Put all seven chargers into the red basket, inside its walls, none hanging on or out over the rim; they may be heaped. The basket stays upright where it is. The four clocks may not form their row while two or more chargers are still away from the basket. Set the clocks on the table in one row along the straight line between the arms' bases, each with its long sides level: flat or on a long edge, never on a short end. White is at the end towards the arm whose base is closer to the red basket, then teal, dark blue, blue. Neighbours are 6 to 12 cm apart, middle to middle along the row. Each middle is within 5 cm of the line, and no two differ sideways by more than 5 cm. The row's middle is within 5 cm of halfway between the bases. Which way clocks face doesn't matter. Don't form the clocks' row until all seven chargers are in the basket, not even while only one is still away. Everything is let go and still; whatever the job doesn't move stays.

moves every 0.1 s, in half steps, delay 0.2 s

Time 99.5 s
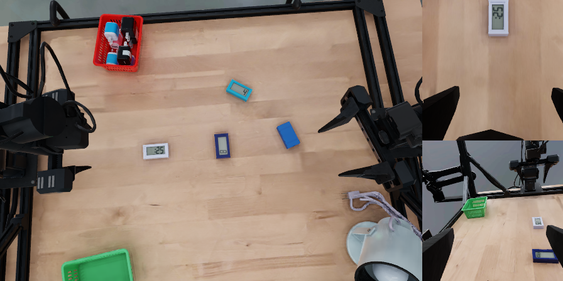C578 R553628273405510470472517595080 L439650278535594501505500400078

R485540517482518449500
R482544521480522444500
R484548523480526440500
R486548527480532440500
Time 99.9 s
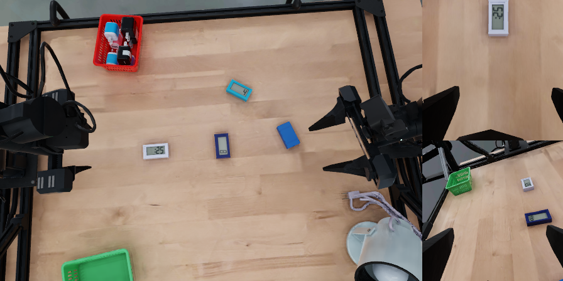C578 R549635276410538478491534594080 L439650278535594501505500400078

R488552525480534440500
R492554525480538440500
R494554528482540441500
R498554528484542441500
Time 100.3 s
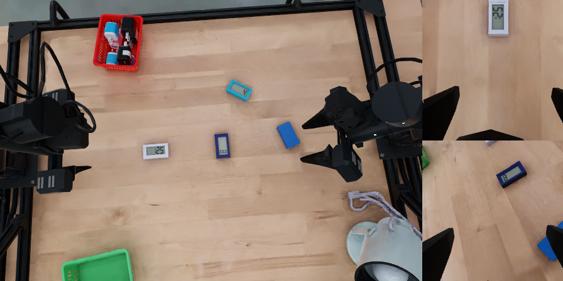C578 R546646281431571488528542586080 L439650278535594501505500400078

R500554528488542443500
R502552524490542447500
R504548524491542453500
R506544523495538456500
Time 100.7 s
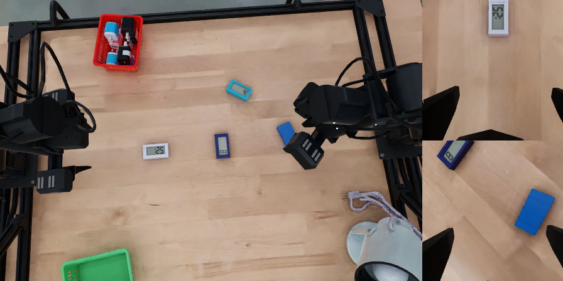C578 R546657287462592496566530569080 L439650278535594501505500400078

R507538519497534462500
R507532517498530468500
R507526513498524474500
R505518510499518480500
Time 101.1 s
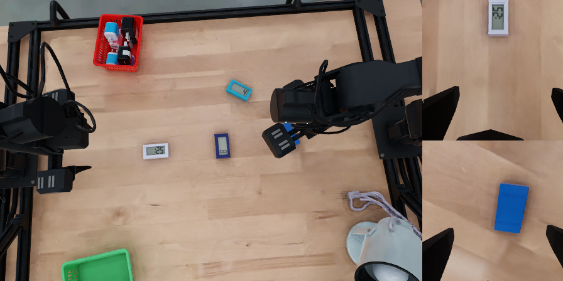C578 R547665291490599499587509548080 L439650278535594501505500400078

R504510506499510488500
R502504502500504496500
hold
hold
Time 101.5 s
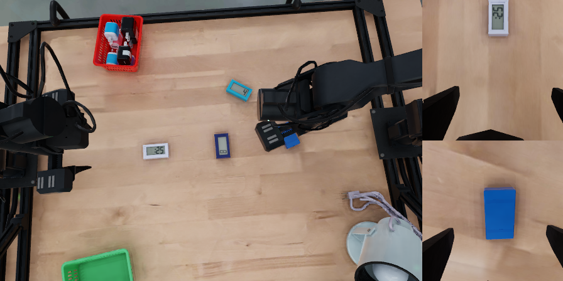C578 R548668293502600500592499538080 L439650278535594501505500400078

hold
hold
R500526502500498500479
R502550502500496500479
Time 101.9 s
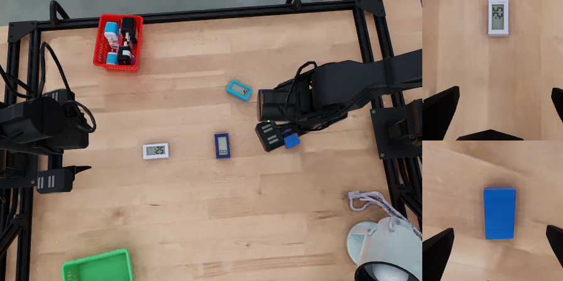C578 R548668293502600500592498539080 L439650278535594501505500400078

R502538502500498498487
R500528500
R498532500
R502526500
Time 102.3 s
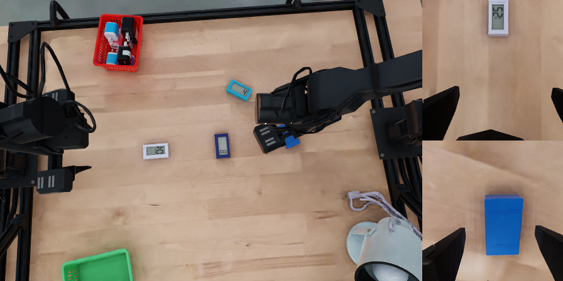C578 R548675293502600500592499540060 L439650278535594501505500400078

R500510500
R500504498
R500504500500500500460
R500502500500500500460
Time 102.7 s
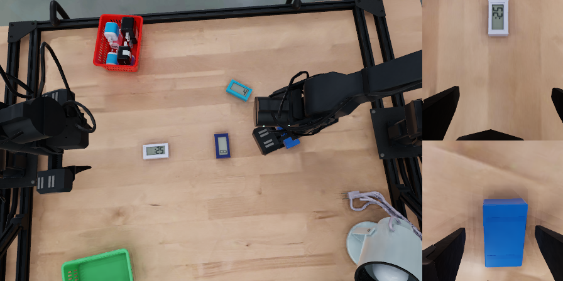C578 R548679293502600500592498540060 L439650278535594501505500400078

R502500500500500500460
R500500500500500500468
R500500500500500500468
R498500500500500500468
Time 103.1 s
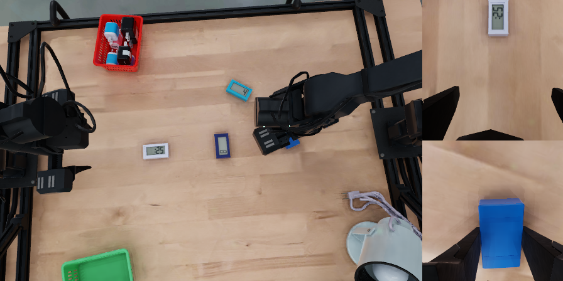C578 R548679293502600500592498540033 L439650278535594501505500400078

R500488500
R500476500
R498462500500484502490
R500458500500466502490
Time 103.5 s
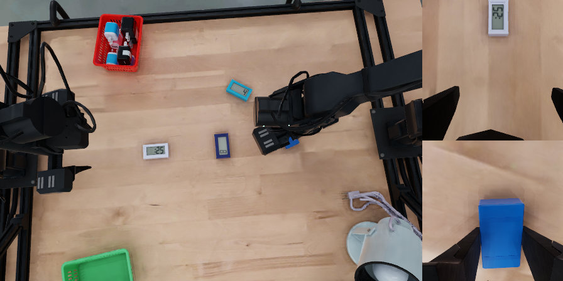C578 R548678293502600500592498540033 L439650278535594501505500400078

R500472500500474500490
R498490500500490500490
hold
hold
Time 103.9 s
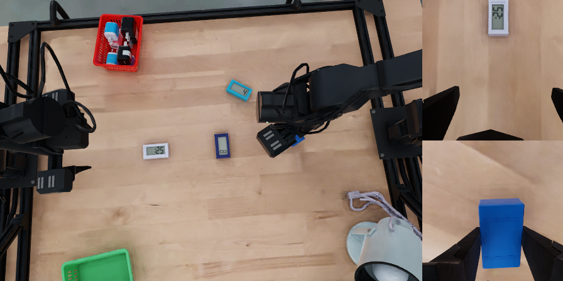C578 R548672293502600500585498553033 L439650278535594501505500400078

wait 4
R498500500500498500490
R492498497500490500490
R484498497500480500490
R476496496500468500490
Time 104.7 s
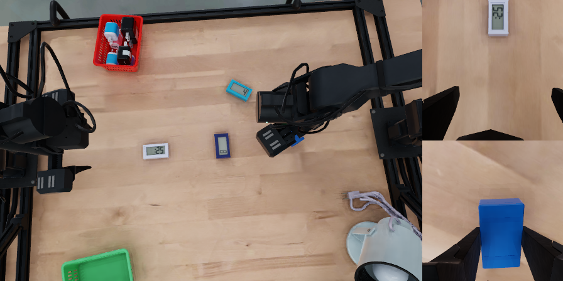C578 R547672293502600500584498554033 L439650278535594501505500400078

R472496494500458500490
R467496492500452500490
R465498489500448500490
R461498489500444500490
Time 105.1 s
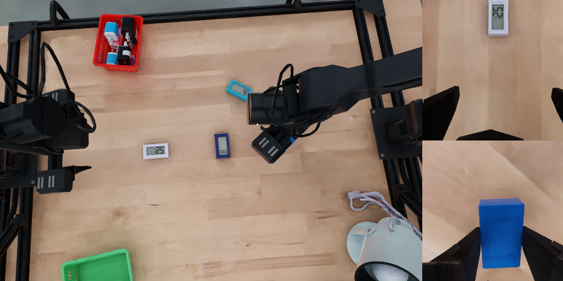C578 R542671292502600499570499572033 L439650278535594501505500400078

R461498489500442500490
R461498489500442500490
R465500487500444500490
R467500490500450500490
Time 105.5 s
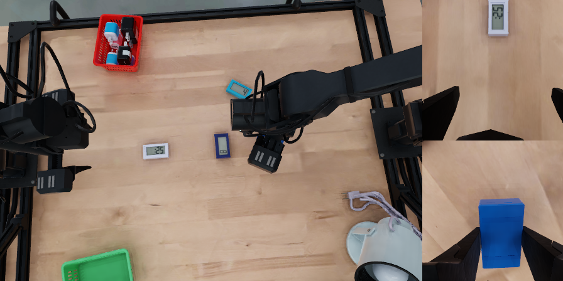C578 R534671290502600499537500593033 L439650278535594501505500400078

R471502490500456500490
R477504490500462500490
R482502493500470500490
R490502497500482498490
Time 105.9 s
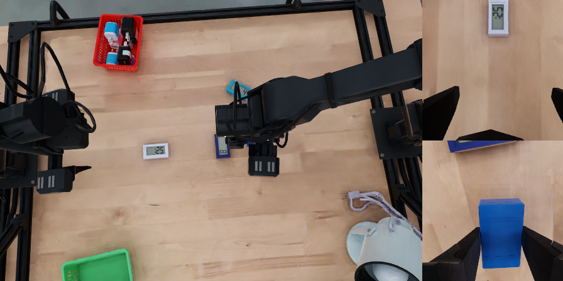C578 R529671288502600499508500600033 L439650278535594501505500400078

R496500500500494498490
hold
hold
hold
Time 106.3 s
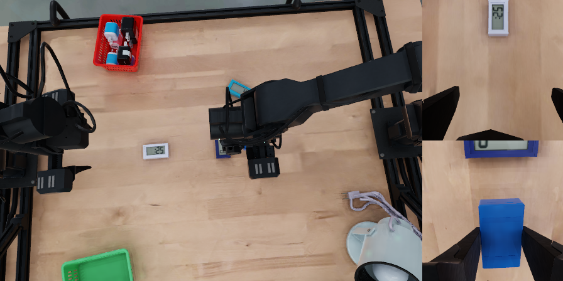C578 R526671287503600499493501600033 L439650278535594501505500400078

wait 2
R500522500
R498538500
R500532500
R500520500
R498516500
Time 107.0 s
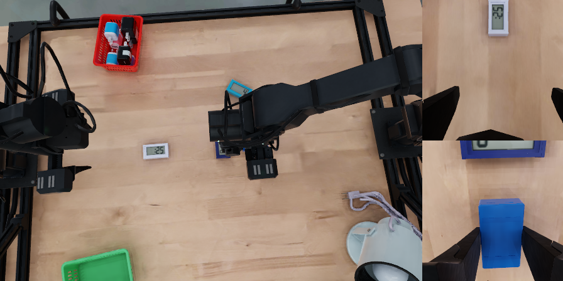C578 R526676287503600499494501600033 L439650278534594501505500400078

R500510500500500500514
R500502500500500502514
R500500500500500500512
hold
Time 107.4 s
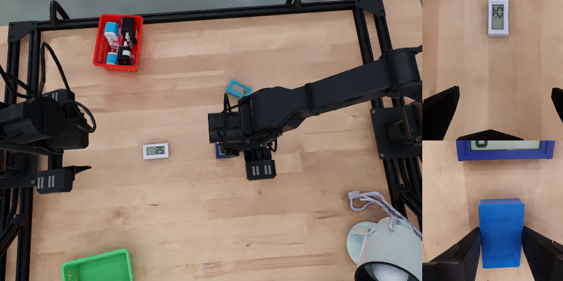C578 R526678286503600499494501600038 L439650278534594501505500400078

hold
hold
hold
R502488500
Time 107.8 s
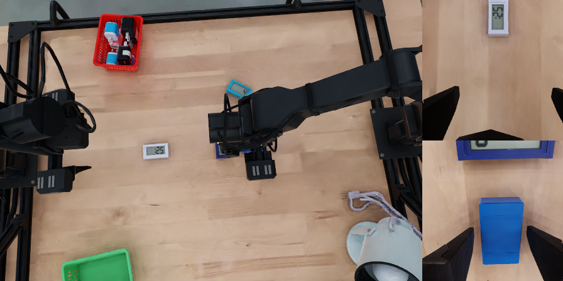C578 R526678286503600499494501600045 L439650278534594501505500400078

R502472500
R500468500500500502514
R500472500500500500514
R500484500500500500509
R500494500
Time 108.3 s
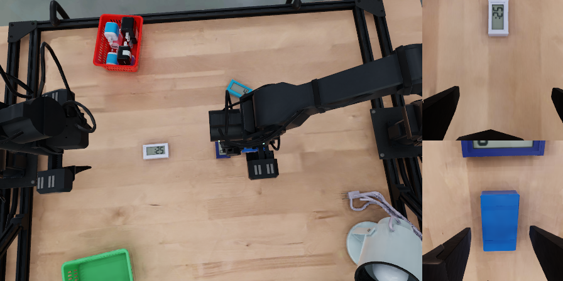C578 R526674286503600499493501600054 L439650278534594501505500400078

hold
hold
hold
hold
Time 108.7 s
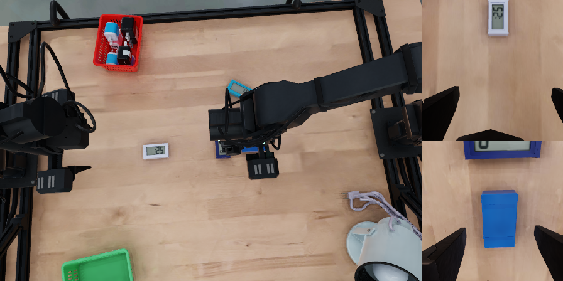C578 R526672286503600499493501600059 L439650278534594501505500400078

R491498519500508504500
R475492566501532510500
R463486624505562518500
R462480658504576522500
R477480655504570522500
R490484608505548514500
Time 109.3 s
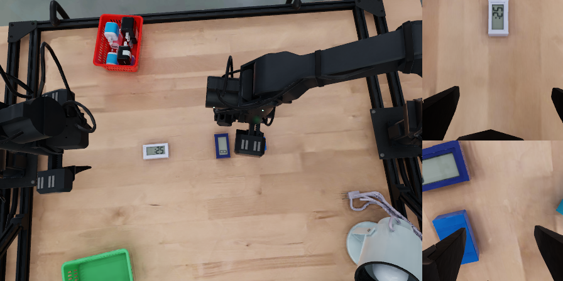C578 R521671303495600502522499598059 L439650278534594501505500400078

R497492544502520506500
R497496508
hold
hold
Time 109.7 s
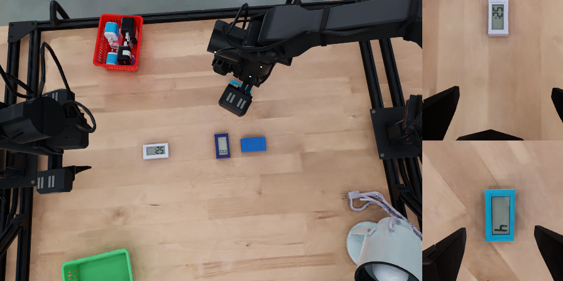C578 R519668321487599507548500587059 L439650278535594501505500400078

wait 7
R498524504
R493548508
R498538506
R498528504
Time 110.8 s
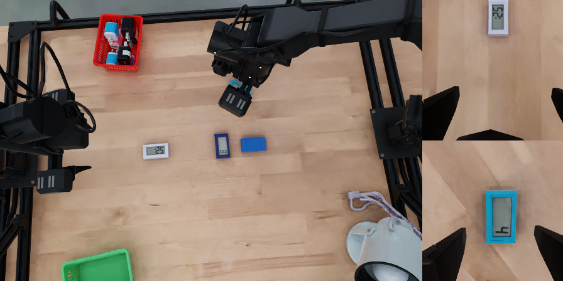C578 R519671322487599507548500588059 L440650278535594501505500400078

R494530502
R496524502
R496510502
R498504500
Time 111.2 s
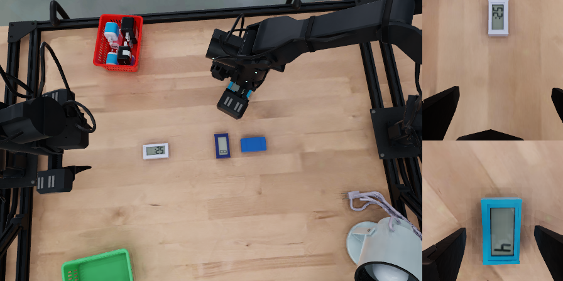C578 R518678322487599507548500588059 L440650278535594501505500400078

R498502502500498500460
R500500502500500500460
R500500500500500500460
R498498500502500500468
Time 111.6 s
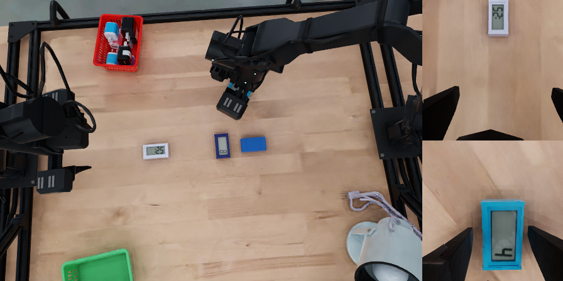C578 R518679322487599507548500588040 L440650278535594501505500400078

R500500500500500500468
R500500500500500500468
R498486500
R500476500
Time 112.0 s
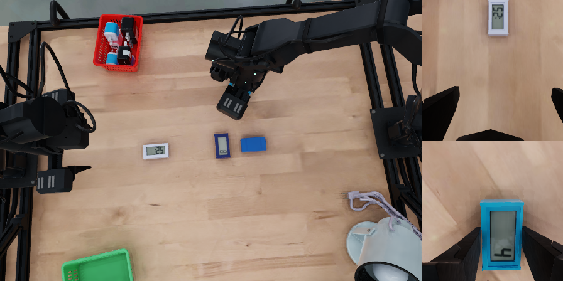C578 R518679322487599507547500588033 L440650278535594501505500400078

R500464500
R500458500
R498470500
R500490500
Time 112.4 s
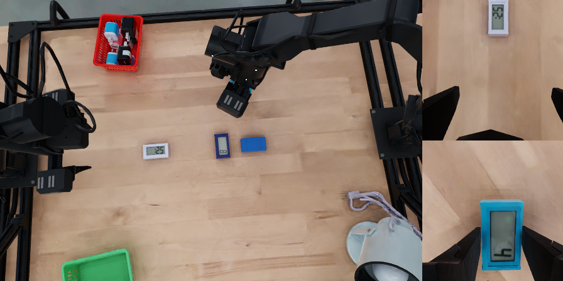C578 R518674322488599507547500588033 L440650278535594501505500400078

hold
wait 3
R492500495500498500490
R473498484500490500490
R450494466500480500490
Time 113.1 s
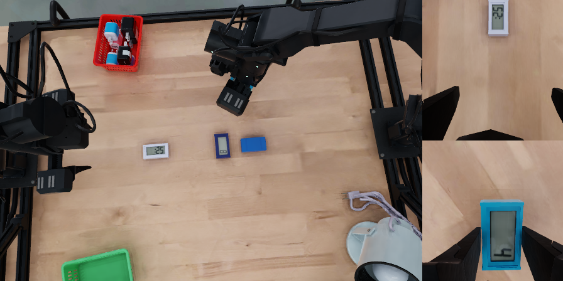C578 R518671322487599507547500588033 L439650278535594501505500400078

R432494447500472500490
R421494430500466500490
R414494415500462500490
R417496406500460500490
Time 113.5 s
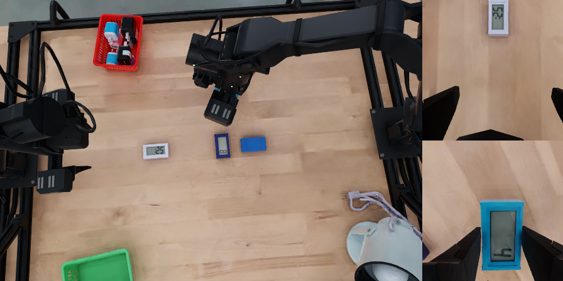C578 R507670315486599505534500594033 L439650278535594501505500400078

R427500400500462500490
R441502403500466500490
R454504412500470500490
R469502430500476500490
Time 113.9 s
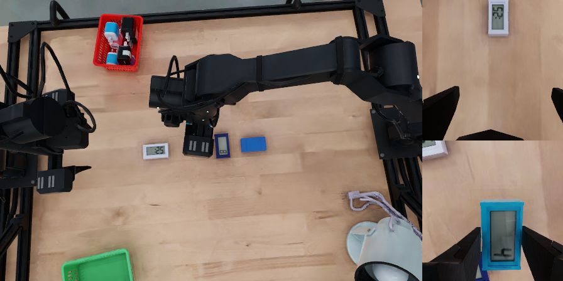C578 R491670296486599501508500600033 L439650278534594501505500400078

R483502459500484500490
R491500483500494500490
R498502498
hold
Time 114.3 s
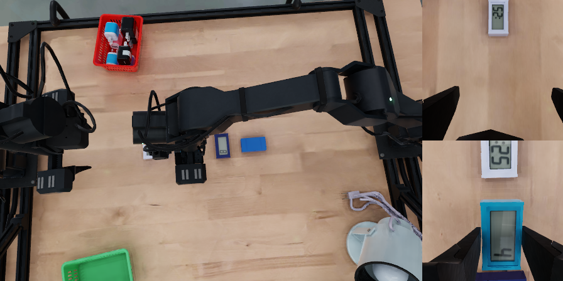C578 R486671284486599499493500600033 L439650278534594501505500400078

hold
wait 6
R498520500
R498542498
R500538500
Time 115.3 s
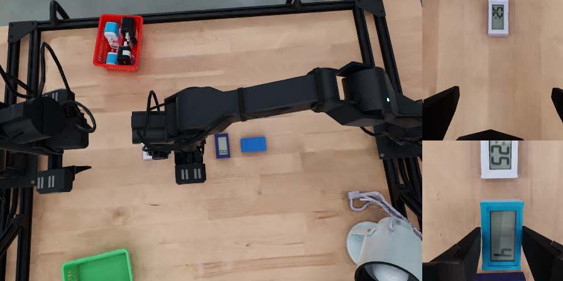C578 R486672284486599499493500600033 L439650278534594501505500400078

R500524500
R500510500500500500514
R500504500500500500514
R502502500500500500512
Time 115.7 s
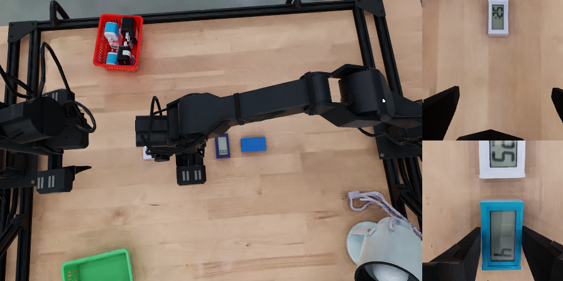C578 R486678284486599499493500600033 L439650278534594501505500400078

hold
hold
hold
hold
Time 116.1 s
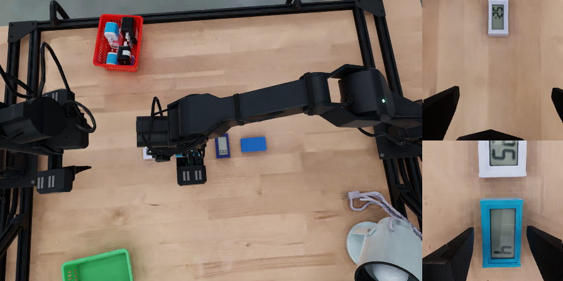C578 R486678284486599499493500600045 L439650278534594501505500400078

R500486502
R500472500
R500452500500500500534
R500442500500498500534
R500462500500498500522
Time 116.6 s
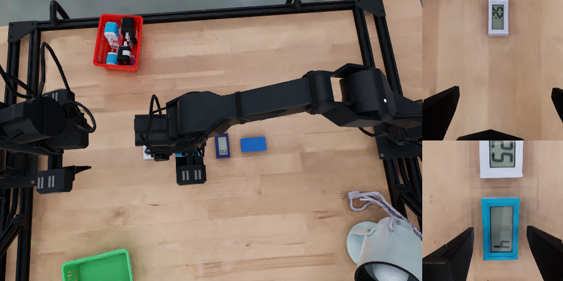C578 R486674284486599499493500600051 L439650278534594501505500400078

R498486498500500500505
hold
hold
hold
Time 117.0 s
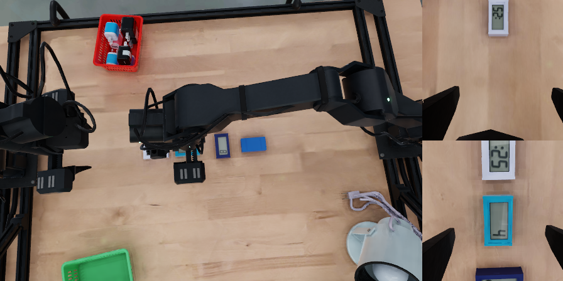C578 R485668284486599499493500600078 L440650278535594501505500400078

hold
R504496502
R510484501500500502500
R522466498500498504500
R536448495500498506500
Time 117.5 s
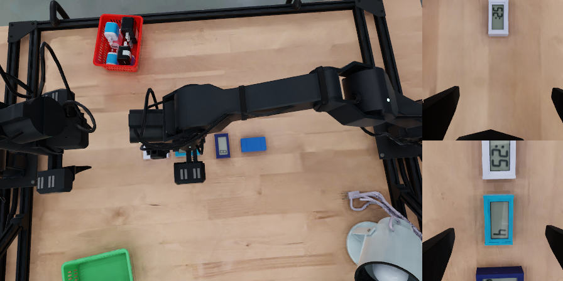C578 R486668284486599499494500600078 L440650278535594501505500400078

R548436498500498506500
R564430499500500506500
R576430498499498508500
R588434498499498510500
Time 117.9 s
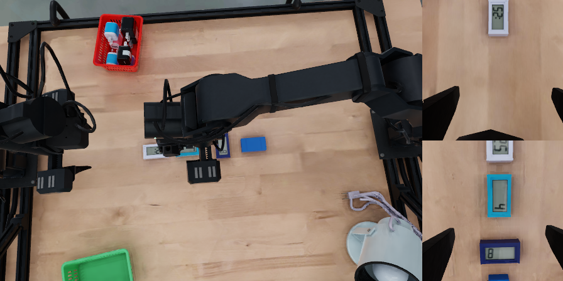C578 R494657283483598498493500600078 L439650278535594501505500400078

R598440499499498510500
R606450500499498510500
R610462502499498508500
R610474504499498508500
